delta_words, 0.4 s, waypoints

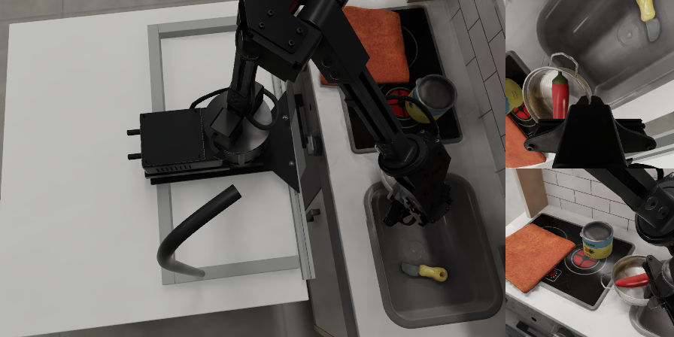R 220 597 133, 16 96 22, -51 27 -81, 6. Camera 695, 0 96 28, 100 0 0

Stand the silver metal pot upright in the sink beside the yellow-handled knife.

R right 26 down 18 near 53 tipaway 1 cw 1 tipleft 1 close 6
